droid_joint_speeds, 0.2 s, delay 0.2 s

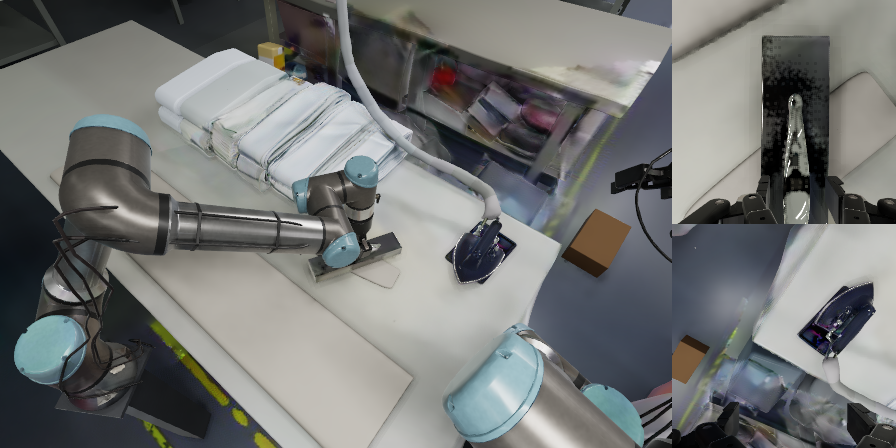R joints 44 -126 111 -95 -70 -42, 375 -583 409, 47 2 -88, 0 100 2, 88. L joints 25 -55 83 -118 -90 -4, 407 -50 63, 0 0 -100, 88 48 0, 49. Camera -165 -65 918, 61 8 -79, 12 -99 0

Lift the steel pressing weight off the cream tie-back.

[0.00, 0.00, 0.00, 0.00, 0.00, 0.00, 0.00, 0.00, 0.02, 0.01, -0.03, 0.00, 0.00, 0.43]
